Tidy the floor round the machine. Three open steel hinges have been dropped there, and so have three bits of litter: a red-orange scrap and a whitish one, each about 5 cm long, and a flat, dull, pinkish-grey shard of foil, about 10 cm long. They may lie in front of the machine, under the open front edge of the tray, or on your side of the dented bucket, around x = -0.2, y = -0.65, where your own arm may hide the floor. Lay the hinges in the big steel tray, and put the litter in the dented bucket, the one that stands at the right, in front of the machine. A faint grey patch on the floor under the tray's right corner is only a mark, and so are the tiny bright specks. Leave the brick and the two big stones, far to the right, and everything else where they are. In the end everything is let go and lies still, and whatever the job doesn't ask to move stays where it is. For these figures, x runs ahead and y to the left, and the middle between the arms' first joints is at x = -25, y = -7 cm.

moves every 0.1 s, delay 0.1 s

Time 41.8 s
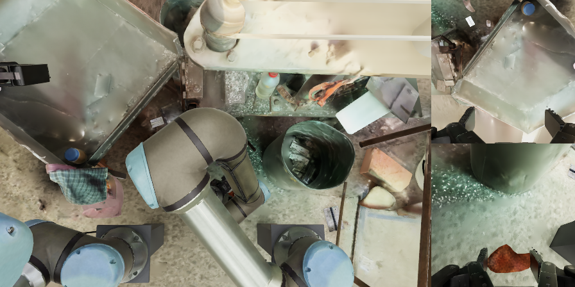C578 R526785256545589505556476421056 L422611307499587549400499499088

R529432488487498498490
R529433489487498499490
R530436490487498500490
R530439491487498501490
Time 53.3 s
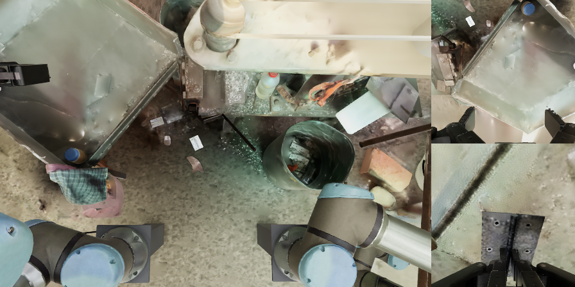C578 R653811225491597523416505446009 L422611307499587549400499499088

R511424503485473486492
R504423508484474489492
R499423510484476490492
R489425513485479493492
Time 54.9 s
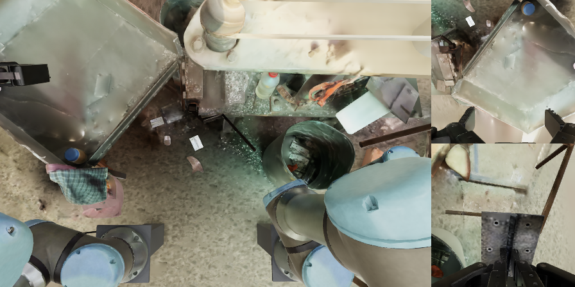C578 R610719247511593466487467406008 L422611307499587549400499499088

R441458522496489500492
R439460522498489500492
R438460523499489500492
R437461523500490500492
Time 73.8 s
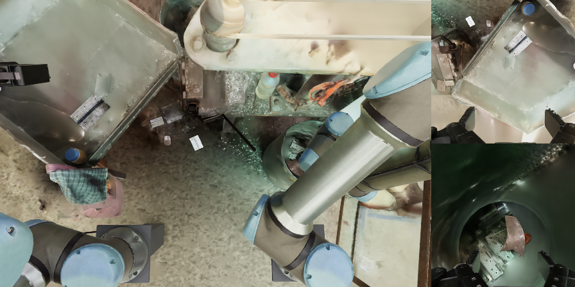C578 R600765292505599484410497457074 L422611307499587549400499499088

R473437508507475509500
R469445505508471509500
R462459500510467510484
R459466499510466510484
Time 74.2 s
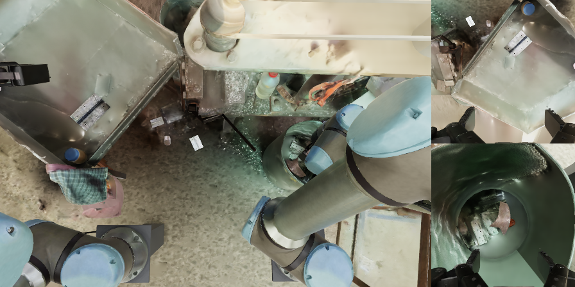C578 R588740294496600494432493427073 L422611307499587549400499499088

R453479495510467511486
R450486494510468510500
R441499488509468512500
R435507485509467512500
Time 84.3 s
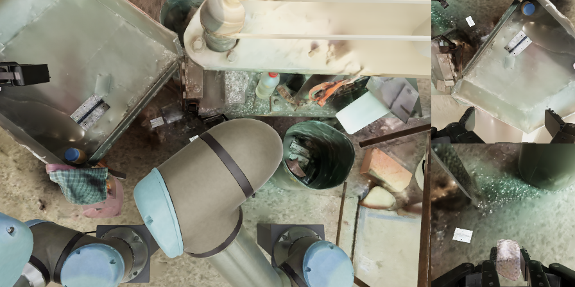C578 R507758275524595519553504416031 L422611307499587549400499499088

R554455471497522497490
R554455473496523496490
R555455473496523496490
R557457476495523496490
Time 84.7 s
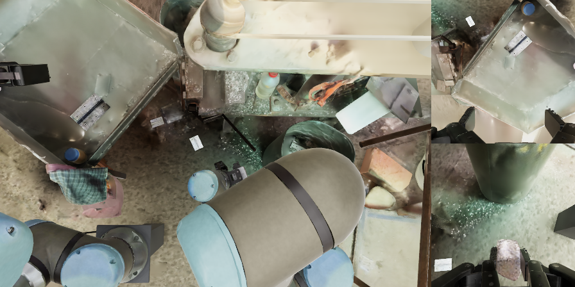C578 R526742265532594507528498404031 L422611307499587549400499499088

R559458478495523496490
R560463486495523496490
R562467491496523497490
R560476501497521499490
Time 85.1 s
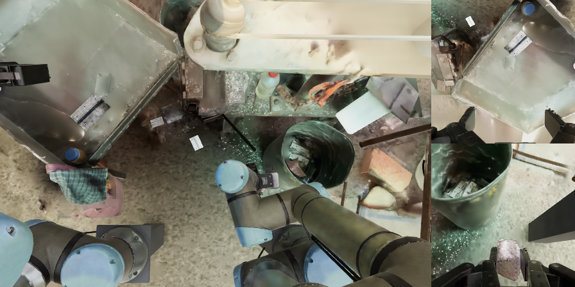C578 R546729260536593493502492400031 L422611307499587549400499499088

R557482506498520500490
R554492515499519502490
R553498521500519503490
R552511530502518505490
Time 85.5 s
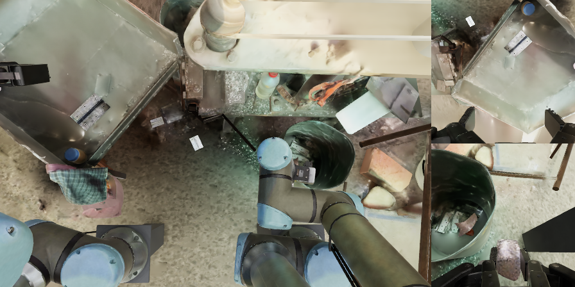C578 R569723265531593481474490404031 L422611307499587549400499499088

R553520535503518506490
R550534538504518508490
R546541539504517510490
R537551537504516512490
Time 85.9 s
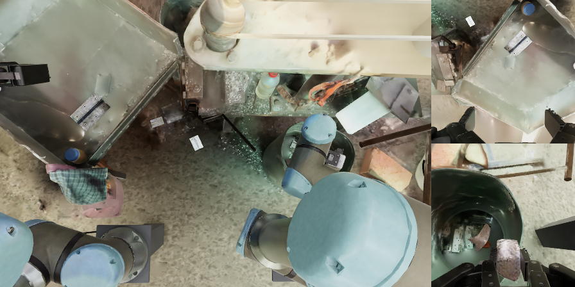C578 R585731277520596480456491411031 L422611307499587549400499499088

R532556536504516513490
R522562528504514512490
R517564521503511510490
R508569510502508508490
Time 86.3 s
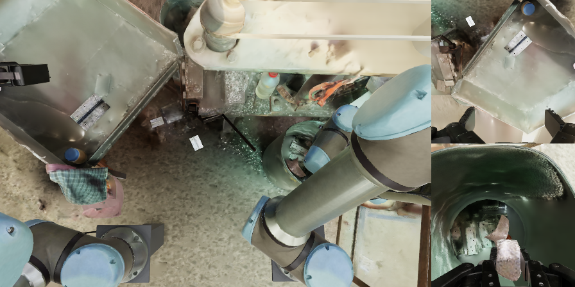C578 R596752289501599483441487420031 L422611307499587549400499499088

R504572504501506506490
R498570495501503503490
R496565492
R495553490
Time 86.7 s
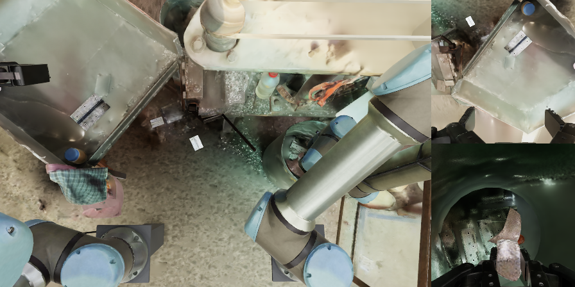C578 R597777291494599485437485424031 L422611307499587549400499499088

R495543491500501501490
R496528493
R497520495
R499510497
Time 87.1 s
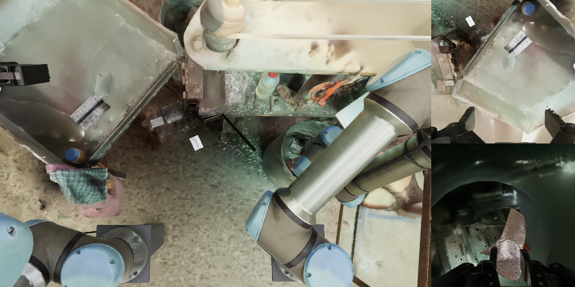C578 R596791288494599486437485424031 L422611307499587549400499499088

R499505498
hold
hold
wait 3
R500500499499500500520
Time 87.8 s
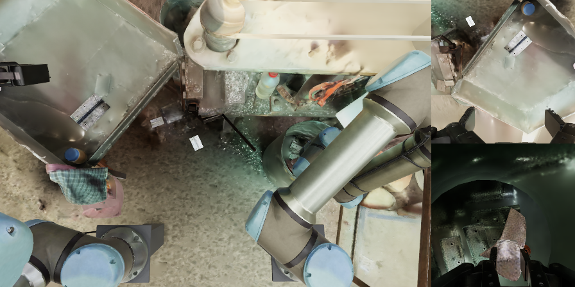C578 R595793288493599485437485424031 L422611307499587549400499499088

R500500499500500500520
R500498500500500500520
R501496501500500500508
R500497500
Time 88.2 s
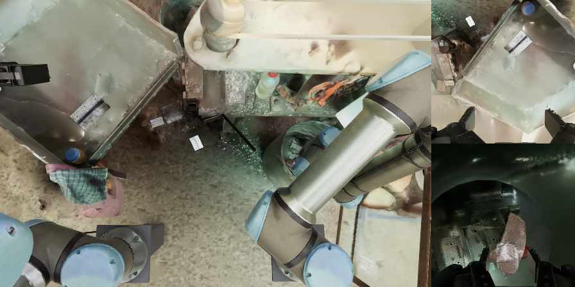C578 R595793288493599485437484424051 L422611307499587549400499499088

hold
hold
hold
R502492502 L504508500499502500500
R503484504 L507516500498503500500
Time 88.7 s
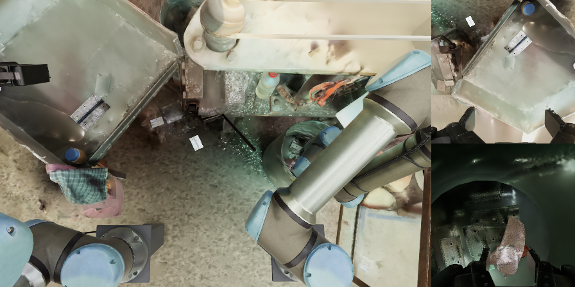C578 R595792288493599485437484424051 L422612307499587549400499499088

R504469507 L514532500497506501500
R504460508 L518541500497507501500
R505446509 L524556500495511501500
R505438509 L527562500494512501500
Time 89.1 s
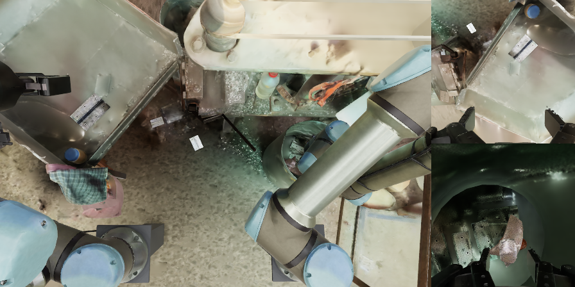C578 R597781290493599485437484424051 L427623307502589545400499507088

R503434506 L530569500494513502500
R502436502 L531570500494513502500
R500437492499502500500 L530571499494513501500
R499437485 L530571499494513501500
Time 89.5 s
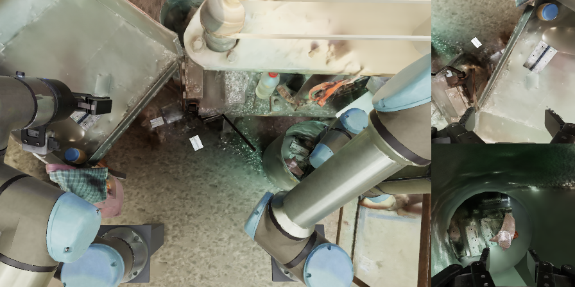C578 R598754291493599484437484424051 L439651307508593537403498525088

R501437482 L529570498495513501500
R504438485501499500500 L530571498495513502500
R506446488 L529571498494513502500
R506454490 L529571498494513502500
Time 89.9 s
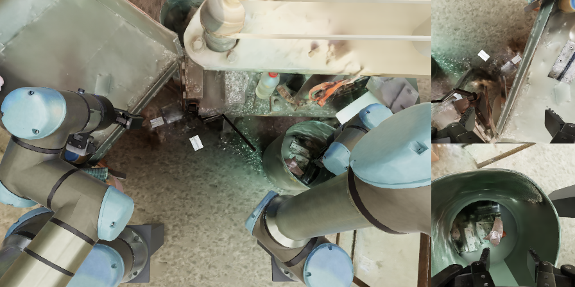C578 R599732285493599485436484425051 L450677307511595529409499541088

R504468493500499500537 L528571498494513502500
R504475495501499500537 L528571497494513502500
R502489497501499500536 L527571497494513502500
R501495499501500500522 L525572497495513502500
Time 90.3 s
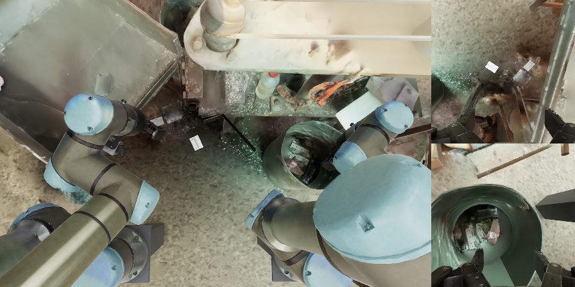C578 R600722283493599485437484424079 L460703307513597520417500555088

R499501500500500500508 L522572499496512502500
L521571500496512502500
L518570502496511502500
L517569503497511503500
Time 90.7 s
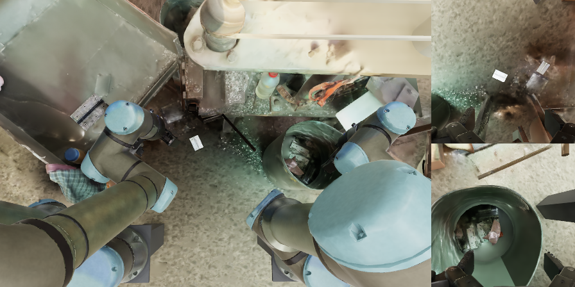C578 R600722283494599485437485424087 L468729307514598513426502567088

L515570505499510502500
L515571506499511501500
L513573507500510500500
L513574508501510500500
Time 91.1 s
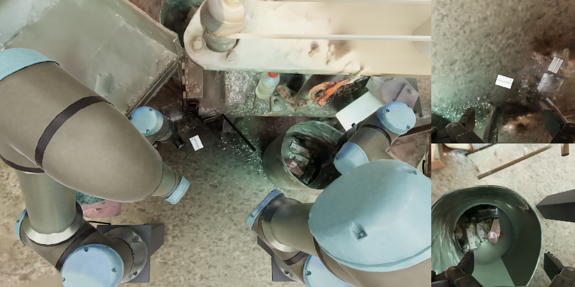C578 R600722283493599485437484424087 L473752309513599510434501575088

L512575508502510499500
L512574509502510498500
L512574509502510498500
L511575510502509498500
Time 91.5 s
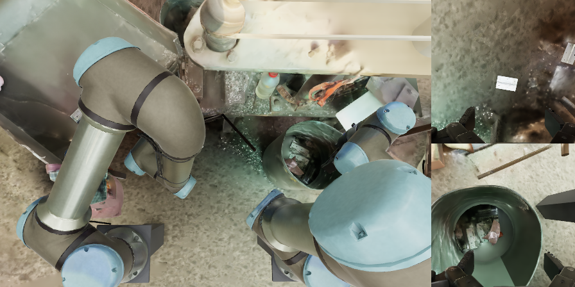C578 R600722283493599485437484424087 L478782313517598511445500584088

L511574510501509499500
L511572509500508499500
L510561508500507499500
L509553506500505499500
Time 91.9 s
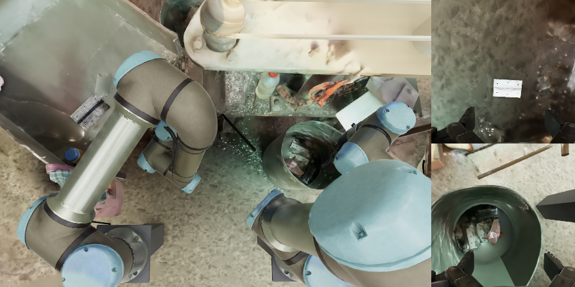C578 R600722283493599485437484424087 L482805316519598510454500589088

L506536505500503500500
L505528503
L502513500
L501506499
